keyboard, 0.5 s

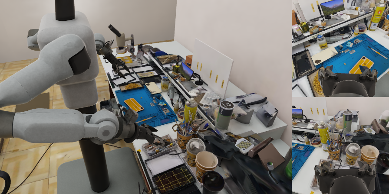R 69 644 636, 67 60 43, 55 -2 -83, 89. L -127 677 1237, 66 73 -18, -26 -1 -97, 89. Camera 852, 0 57 82, 100 1 0

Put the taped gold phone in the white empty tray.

L> d14 f44 s39 i4 e16 j9
